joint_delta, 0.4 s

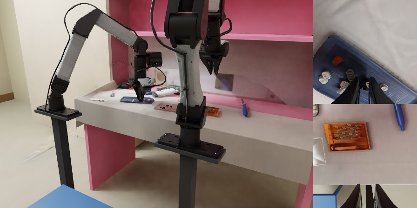R joints 6 69 71 -73 2 5, 247 -290 197, 32 -1 -95, 0 -100 1, 18. L joints -40 117 84 -58 0 81, 289 71 27, 0 1 -100, -86 50 0, 14. Camera -660 -584 373, 81 49 -31, 51 -86 0

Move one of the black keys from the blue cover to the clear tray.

R500500500500500500499 L499516484519503499499
